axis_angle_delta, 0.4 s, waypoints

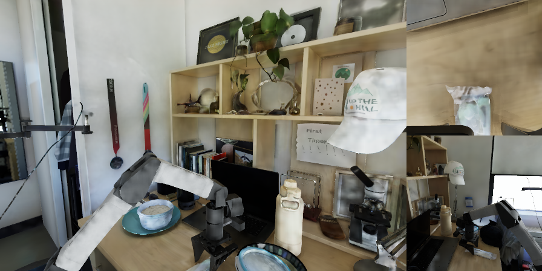R 379 -127 17, -1 1 -100, -6 -100 -1, 74. Camera 9 -559 517, 65 75 -13, 76 -65 -1

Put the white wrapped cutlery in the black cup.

position: -0.5 0.2 -1.0; rotation: 0.16 0.99 0.03 0.8; gripper: 7.4
